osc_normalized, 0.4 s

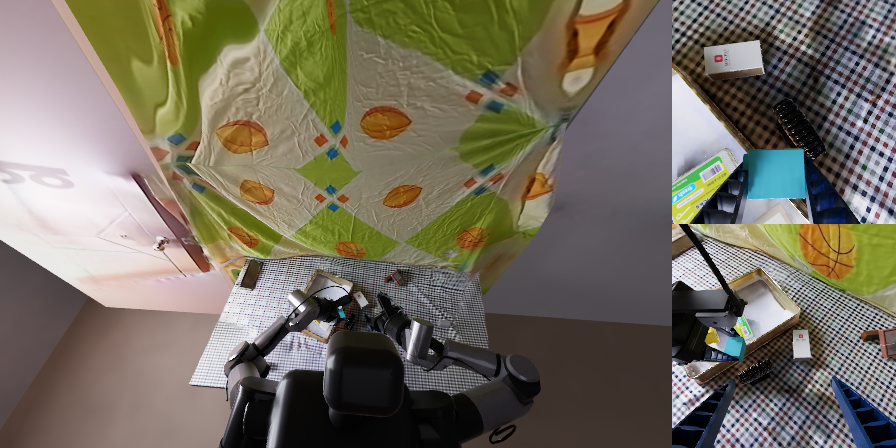R 377 -115 268, 61 38 -70, 56 -83 3, 79. L 416 23 99, 25 -51 -82, -89 -45 0, 38. Camera -62 17 1338, 63 4 -78, 7 -100 1

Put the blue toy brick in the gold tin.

[0.000, 0.000, 0.000, 0.000, 0.000, 0.000, -0.58, 0.347, 0.105, -0.039, 0.005, 0.004, 0.313, 0.55]
